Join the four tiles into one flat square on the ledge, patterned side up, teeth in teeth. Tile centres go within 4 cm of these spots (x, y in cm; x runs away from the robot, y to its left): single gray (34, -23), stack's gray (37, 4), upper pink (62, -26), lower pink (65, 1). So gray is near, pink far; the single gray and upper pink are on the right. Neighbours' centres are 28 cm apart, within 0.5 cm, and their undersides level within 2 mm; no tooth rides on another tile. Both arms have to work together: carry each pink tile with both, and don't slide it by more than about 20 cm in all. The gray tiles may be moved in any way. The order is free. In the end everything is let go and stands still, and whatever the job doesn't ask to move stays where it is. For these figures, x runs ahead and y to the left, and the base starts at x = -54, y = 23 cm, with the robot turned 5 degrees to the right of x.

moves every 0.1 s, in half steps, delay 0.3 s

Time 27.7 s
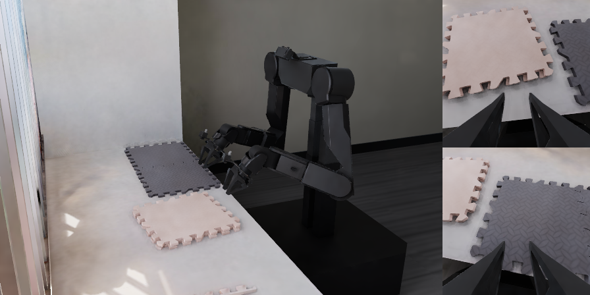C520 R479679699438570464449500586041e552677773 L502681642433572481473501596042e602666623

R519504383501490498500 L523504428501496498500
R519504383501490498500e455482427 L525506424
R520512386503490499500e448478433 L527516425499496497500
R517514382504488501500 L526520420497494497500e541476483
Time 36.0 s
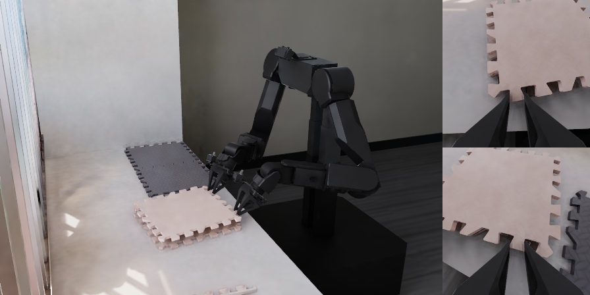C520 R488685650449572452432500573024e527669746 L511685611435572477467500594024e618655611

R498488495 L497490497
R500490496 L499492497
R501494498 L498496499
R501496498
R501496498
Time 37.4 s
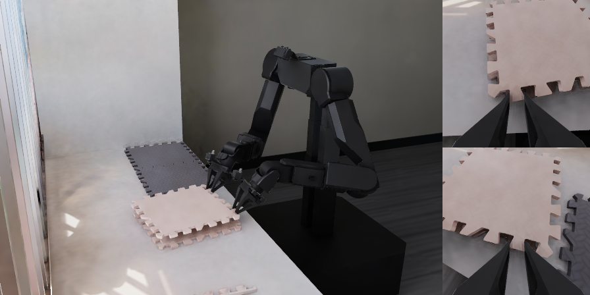C520 R486684651449571452432501573024e524669747 L509684611434571477468500595024e616654611

B511482500
B511482500
B511482500
B511482500
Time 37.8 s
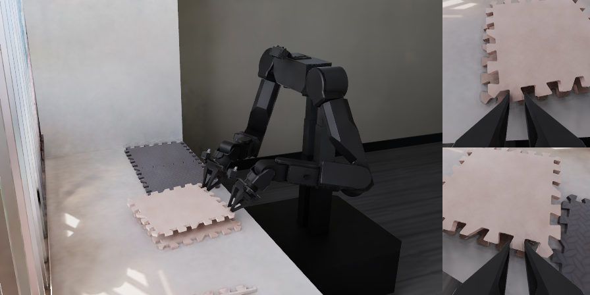C520 R483683654449571451432501573024e521669749 L505684614434571477468500595024e613654614

B512482500
B512482500
B512482500
B511482500
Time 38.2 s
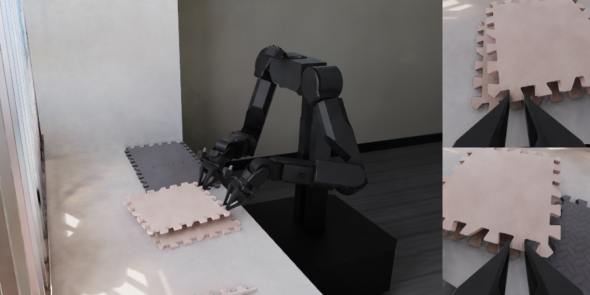C520 R478683657449571451432501573024e516669753 L501684618434571477468500595024e608654617

B511482500
B511482500
B511482500
B511482500
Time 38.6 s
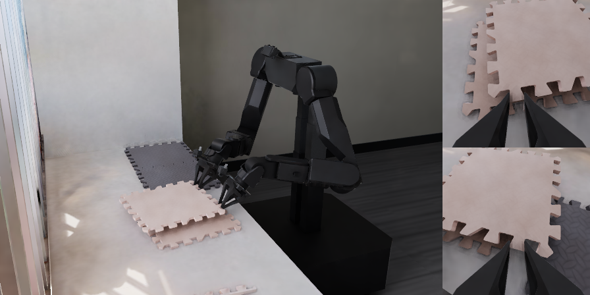C520 R474683660449571451432501573024e512669756 L497684621434571477468500595024e604654621

B511483500
B511483500
B511483500
B511482500
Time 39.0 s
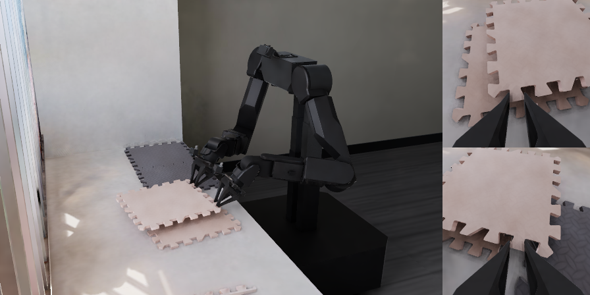C520 R470683664449571451432501573024e509669759 L493684624434571477468500595024e600654624

B512482500
B512482500
B512482500
B511482500
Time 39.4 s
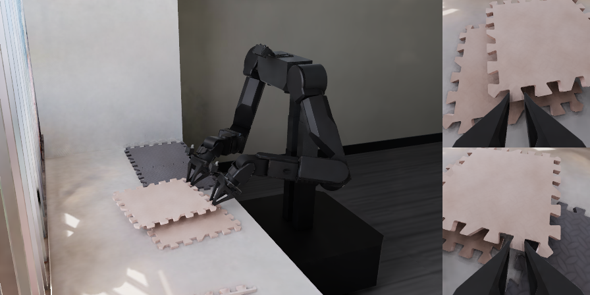C520 R467683666449571451432501573024e505669762 L489684626434571477468500595024e597654626

B511482500
B511482500
B509486500
B506491500
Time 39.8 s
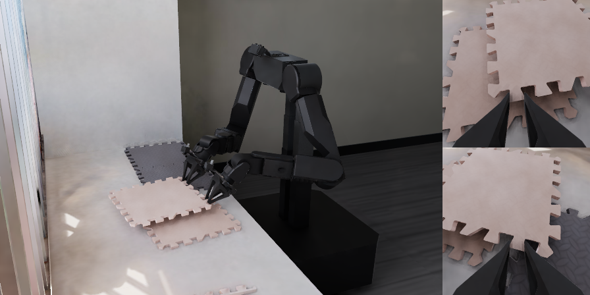C520 R463683669449571451432501573024e501669765 L485684629434571477468500595024e593654629

B503495500
hold
hold
hold
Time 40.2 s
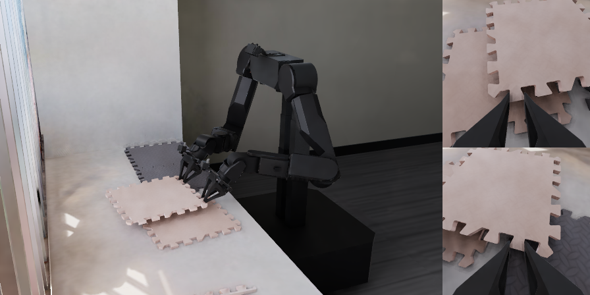C520 R459683672449571451432501573024e498669767 L482684632434571477468500595024e590654632

R488492508 L487490506
R475484514 L473482513
R440476535499502502490 L435474531499502502490
R412472552501504503490 L407474548499502504490
R400482565501506503490 L394484560500504504490
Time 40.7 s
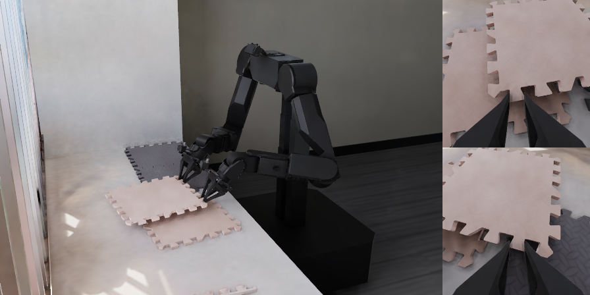C520 R458683672449571451432501573024e496668769 L481683633435572478468500595024e585656632

R405492564502506501490 L398494559501504503490
R413502565502506501490 L406502560
R414502563502506501490 L409502559500504500490
R417504565503506499490 L411504558
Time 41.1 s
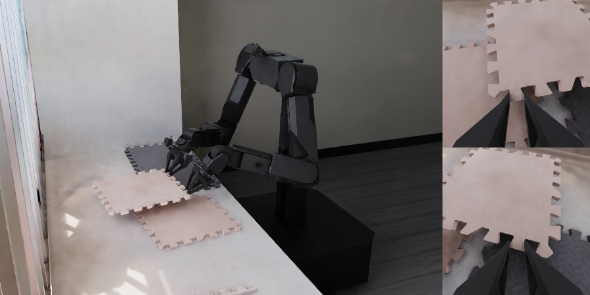C520 R442679683448570452433501574024e488665777 L463679642433571479471500596024e569660636

R419506567503506499490 L416504558501502498490
R420504570503506499490 L418504563501502498490
R424504569503506499490 L420504564500502500490
R428504571503506499490 L422502564500502500490e422500558
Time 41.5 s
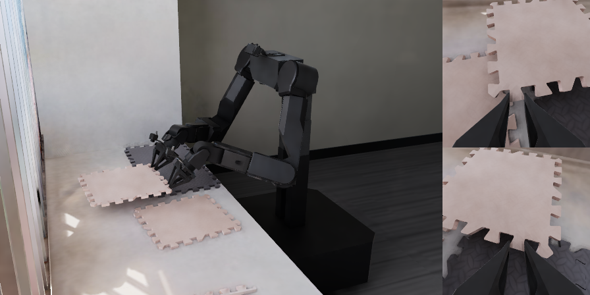C520 R428679693446570453435501576024e483662785 L448679652432571481473500596024e553662642

R430504572503506499490 L426502566500502500490
R433504573503506499490 L429504567501502498490
R436504572501506498490 L432502566499502497490
R438504577501506498490 L434502567498502499490
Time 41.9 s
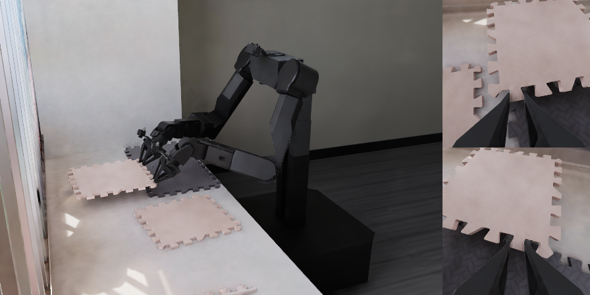C520 R412679708444570455437500578024e479657795 L431679667431571483476499597024e536662652

R443504577501506498490 L437502570500502500490
R447504578503506499490 L440502571501502498490
R448504579503506499490 L444500568498502499490
R450514581501508498490 L446510569498502499490
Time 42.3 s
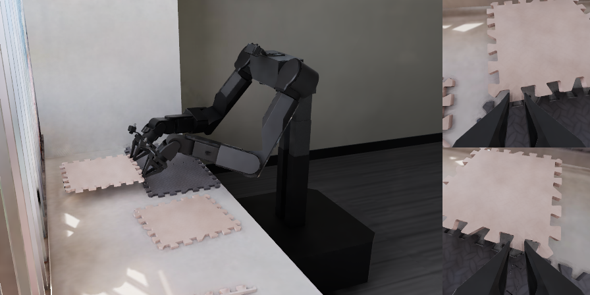C520 R402679720443570456439500579024e476654803 L420680678431571485478499598024e524660661

R456526582501508498490e505490532 L451522573498502499490
R469544563501506496490 L468542556
R481558549502504494490 L483556534498502495490e474480524
R496560526502504494490 L499558515498500493490e485486505
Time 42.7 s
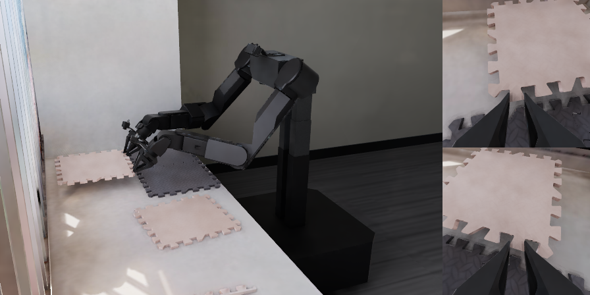C520 R392679735441569458441499581024e475650811 L409680692429570487481499598024e514656671

R502550516500504494490 L505546504496500494490
R503538510 L504534500
R502534507 L507534498
R502530505 L508530497
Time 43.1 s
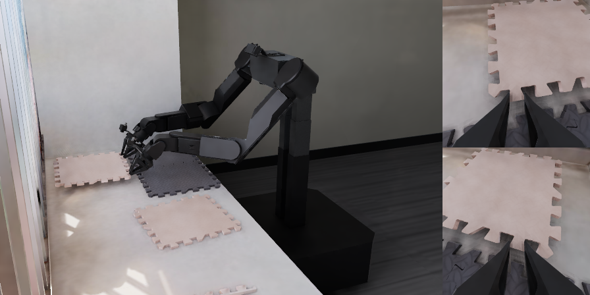C520 R388685742440568459443499582024e476650813 L404687699429569488482499598024e509652677

R504526506 L508528497e495492492
R504524506 L508524497e493490489
R503520503 L506514496495502496490
R503516503 L504510495
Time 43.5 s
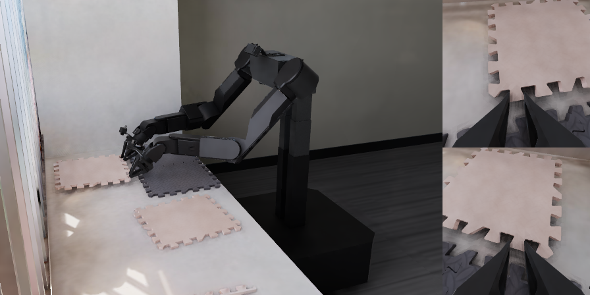C520 R388689742440569459443499582024e476650813 L404690699429569488482498598024e508652677

R504516501 L507512494
R506516502 L507512494
R504516501 L507512494
R504514501 L507512494
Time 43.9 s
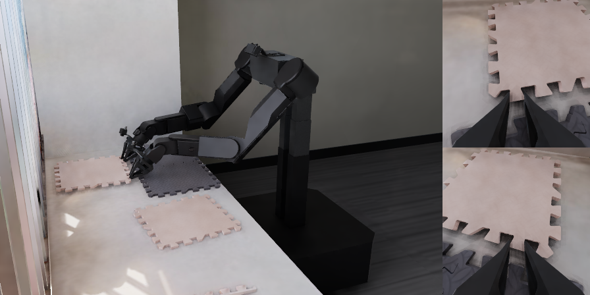C520 R388690743440569459443499582024e476650813 L404691700429570488482499598024e507651676

R503512503 L504508495
R502506505 L501502496
R500504504
R501504503
R501502503
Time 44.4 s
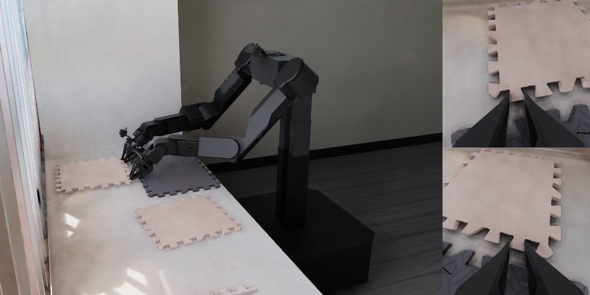C520 R389691742441569459443500582024e476651812 L404692699430570487482500598024e507651676

R500502504
R500502504
hold
R501500503500500500519 L501498498500498500519
R501498503500500500519 L501498498500498500519
R501488503500500500518 L501486498500500500518
R503476499 L499470504
R512454485 L506448496
R520430471 L514430490500500506500e506492462
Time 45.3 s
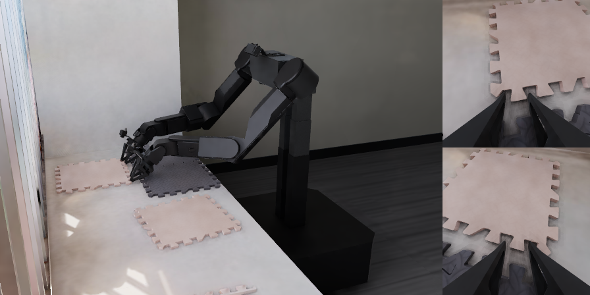C520 R389691743441570460444500583041e476651812 L405693698432572487481500598042e508651675

R543426444496494505500 L537428469501496509500e528506438
R564438426496492505500 L560440454502496507500
R580462413496490505500 L572454446501496509500
R590480397494486504500 L582480448502496507500
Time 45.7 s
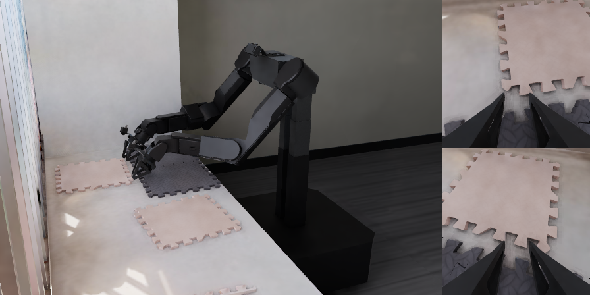C520 R391686741442572462445500583041e477651812 L409687694433573485479501598042e510651670

R593488396495486502500 L581486450502494505500
R587486407497490501500 L577482448502494505500
R587482407497490501500 L574478447503494508500
R587482405495488502500 L576478441503492508500
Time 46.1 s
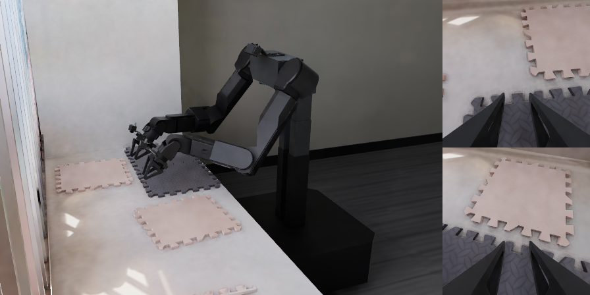C520 R406682727442571460443499582041e481656807 L426684679434573480473502596042e523656655

R589484407495488502500e535532443 L578482440502492505500
R589488412497490501500e536532439 L578482440500494504500
R590486408494492498500 L577482439502494505500e587510467
R586484409496490500500 L579484438502492505500e592508471
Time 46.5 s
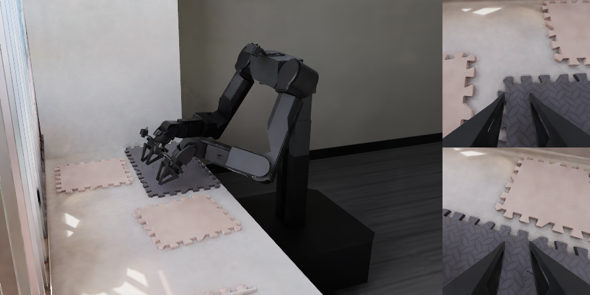C520 R420681712443571459440497580041e485662797 L441683666435572476467502595042e538658644

R585482412495490502500 L580486441502490505500
R586486413496492500500 L579482438500492504500
R590490414496492499500 L578482435502492505500
R588488414496490499500 L578484435502492505500
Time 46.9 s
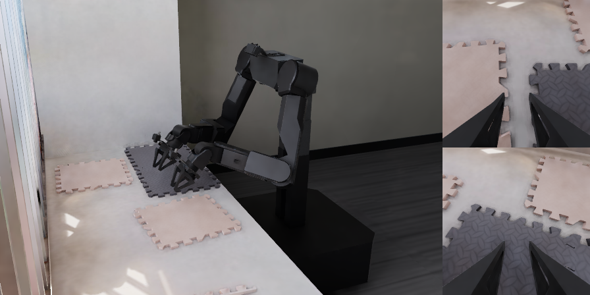C520 R433682698444571457438499578041e491666787 L455683653436572473463502593042e553659637

R585496417498492499500 L578490440503492503500
R582506420500494500500 L579494438501492503500
R566518439501494498500 L557500457500494504500
R547524460501494498500 L538506474e549496506
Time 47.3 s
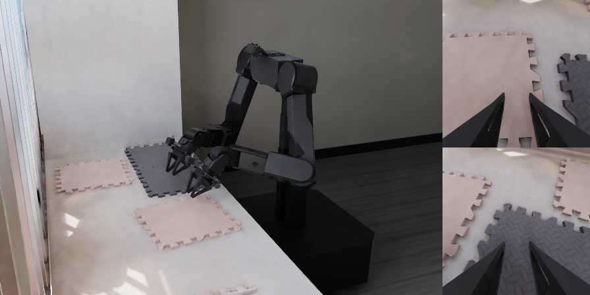C520 R448680683445570454435500576041e496669775 L471683639438572469457501590042e570655630

R518518486e493494495 L511506498
R508514495e484492502 L503506503
R503502493 L496502511
R487492499 L496502511
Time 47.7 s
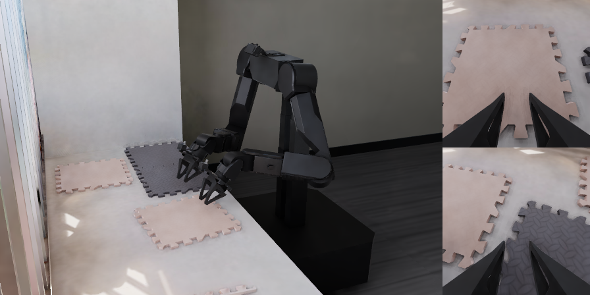C520 R460684672447570453434501575041e502670767 L483685629439572466453502588042e583652627

R487490501 L498500512
R489488500 L498500512
R489488500 L498500512
R489488500 L497500514
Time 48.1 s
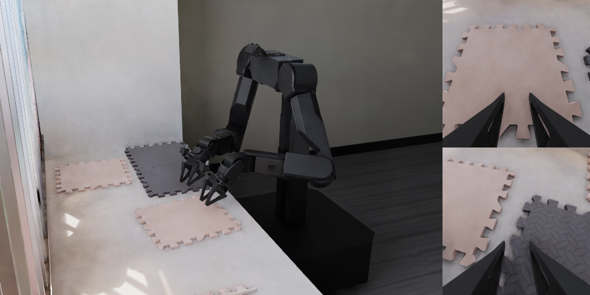C520 R462686671448571452433501574041e501670766 L482685628439571466453502588042e584652628

R492490499 L498498512
R498494499 L498496506
R501494498 L499496502
R501494498
R501494498
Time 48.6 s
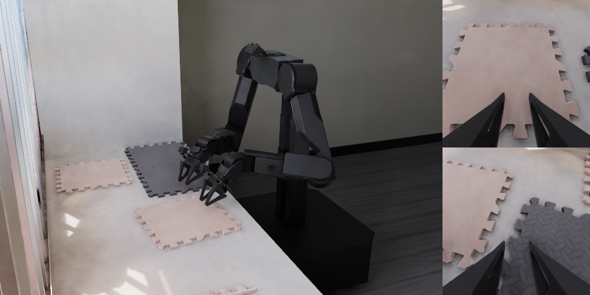C520 R460685671448571452433500574041e500669767 L482685630438571467453501588042e584653628

R500496500
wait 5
B498503500
B496507500
B493511500
B491515500
R501496498 B490517500
R501496498 B489518500
R501496498 B489518500
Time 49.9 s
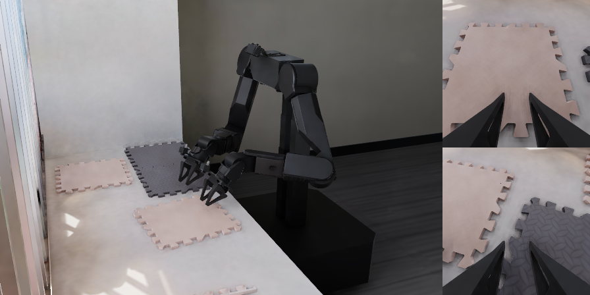C520 R462685671447571452433500574041e501669766 L483685629438571467453500588042e586653627

R501496498 B489518500
R501496498 B489518500
R501496498 B489518500
B490518500
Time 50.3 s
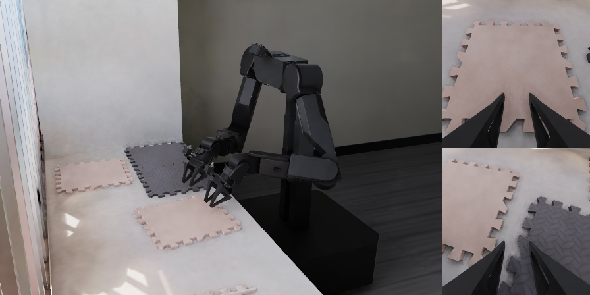C520 R466685667447571452433500574041e505669763 L487685626438571467453500588042e590653624

B490518500
B490518500
B489518500
B489518500
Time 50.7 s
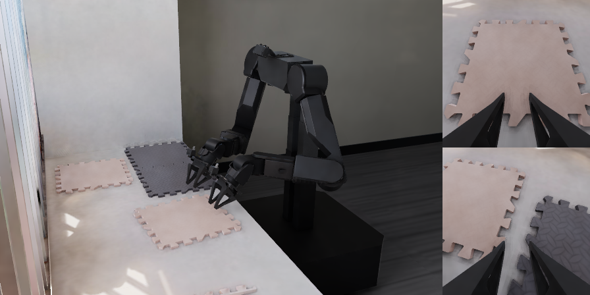C520 R469685664447571452433500574041e509669759 L491685623438571467453500588042e593653621

B489518500
B489518500
B489518500
B489518500
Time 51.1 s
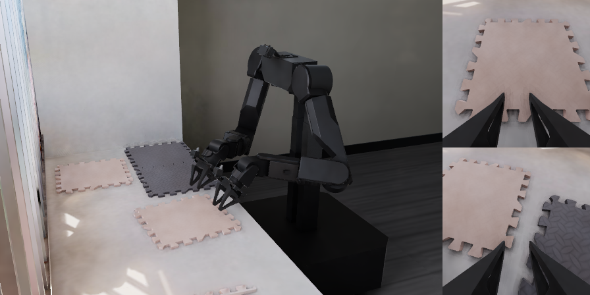C520 R473685661447571452433500574041e513669756 L495685619438571467453500588042e597653618

B489518500
B489518500
B489518500
B489518500
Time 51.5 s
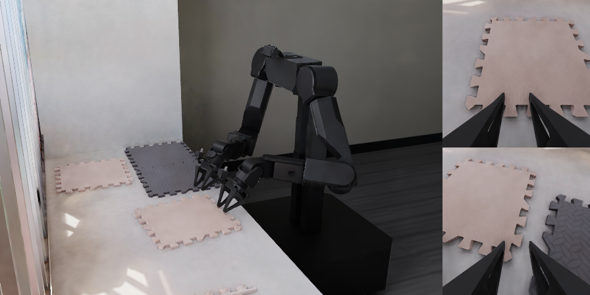C520 R477685658447570452433500574041e516669754 L498685617438571467453500588042e601653615

B489518500
B489518500
B489518500
B490518500
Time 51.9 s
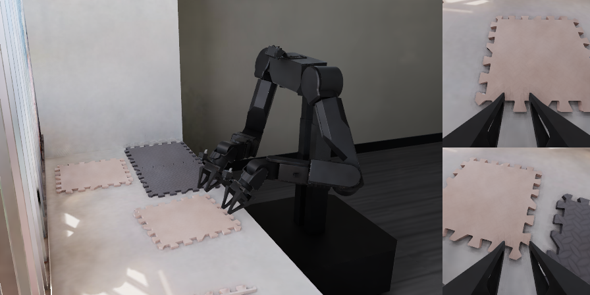C520 R481685655447570452433500574041e521669750 L503685613438571467453500588042e605653612

B490518500
B490518500
B489518500
B492514500
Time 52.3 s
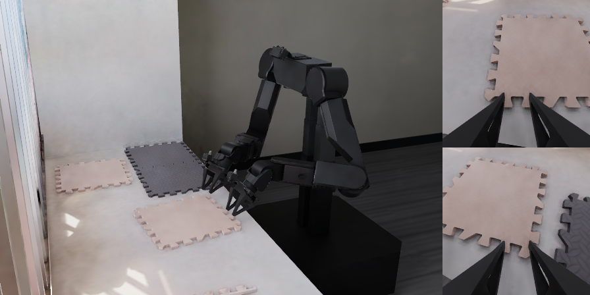C520 R484685652447570452433500574041e524669747 L506685610438571467453500588042e608653609

B494509500
B497505500
hold
hold
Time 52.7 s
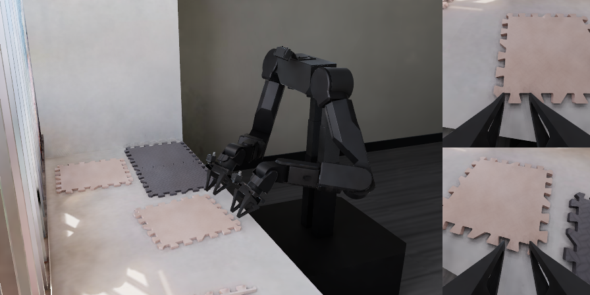C520 R488685649447570452433500574041e527669744 L510685607438571467453500588042e612653606

hold
R503506499 L502506501
R505514498 L504512501
R509524499 L507518503
R515532501 L509522505499500497500
R514540503504500495500e493496506 L505524504
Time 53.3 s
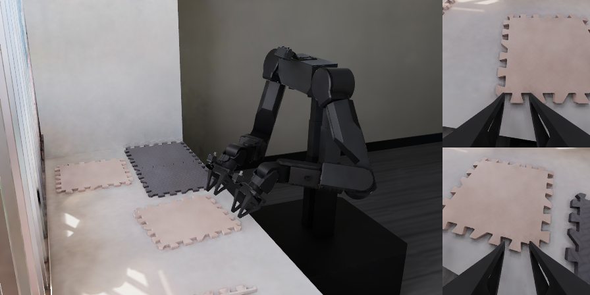C520 R488684648446569452433500574041e528669744 L510685607437570467454500589042e613653606

R515544506505500493500e493496508 L503524503
R509534505507498498500 L501520503
R491530512506502500500 L503522503
R494530510 L500522504
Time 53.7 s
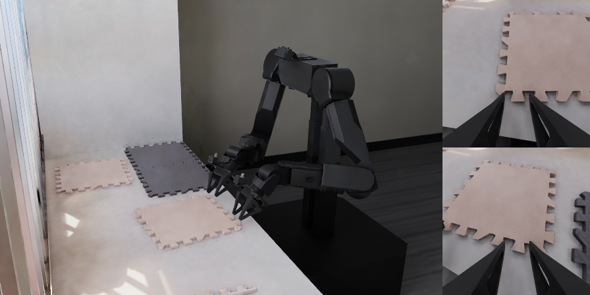C520 R490686647448569450433503574041e528669744 L511687607437570466453501588042e614653606

R496530509 L502522505
R498530510e489494506 L502520505
R500528511e489494506 L502516507
R496520511506500500500 L502512507
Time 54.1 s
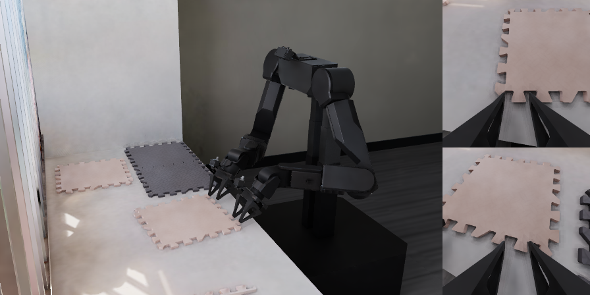C520 R490689646447569450432502574041e527669744 L511690606437570465453502588042e614654607

R493512508 L500508506
R495512507 L500508506
R495512507 L500508506
R495514507 L500506506
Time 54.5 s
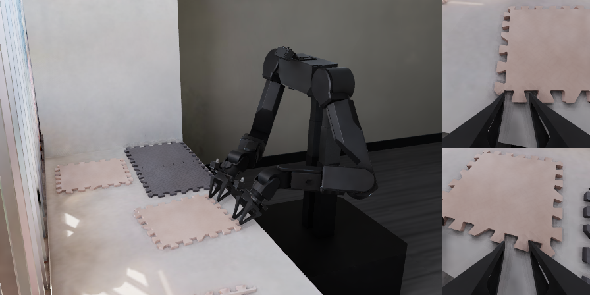C520 R491690647448570450432502573041e527669744 L511691606437570465453502588042e614654608

R497512507 L500502504
R498506506
R499502504
hold
hold
